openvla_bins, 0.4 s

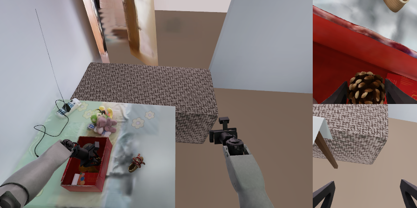R 349 152 858, 8 -18 98, 99 -10 -10, 89. L -348 335 914, 57 55 61, 32 54 -78, 49. Base. Camera 995, 0 -63 -78

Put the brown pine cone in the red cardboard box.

128 128 128 128 128 128 253 137 148 149 128 131 128 129 128 128 128
